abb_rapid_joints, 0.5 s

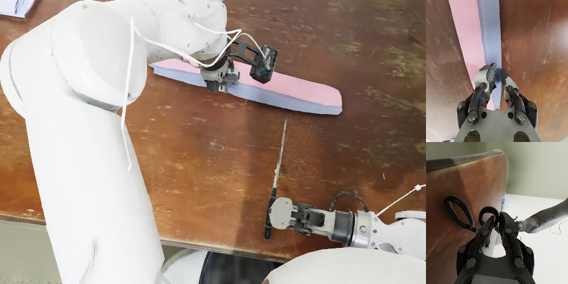R joints -21 -40 -31 -119 -138 16 6, 193 56 95, 9 97 -24, 3 24 97, 10. L joints -21 -65 57 -72 28 -43 0, 463 183 50, -4 -31 -95, -99 14 0, 8. Camera 115 221 850, 26 -4 -97, 13 -99 7
T_ROB_R: MoveAbsJ [-21.4,-40.5,-31.4,-119.3,-138.4,15.5,5.6], vmax, fine, tool0;
T_ROB_R: g_MoveTo 9.7;
T_ROB_L: MoveAbsJ [-20.7,-65.5,57.0,-72.5,28.3,-42.8,0.1], vmax, fine, tool0;
T_ROB_L: g_MoveTo 8.4;

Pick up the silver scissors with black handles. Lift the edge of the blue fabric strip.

T_ROB_R: MoveAbsJ [-15.7,-49.0,-26.2,-129.2,-123.2,-15.9,18.4], vmax, fine, tool0;
T_ROB_R: g_MoveTo 0.0;
T_ROB_L: MoveAbsJ [-19.5,-67.9,59.8,-70.6,27.8,-41.2,3.1], vmax, fine, tool0;
T_ROB_L: g_MoveTo 0.0;
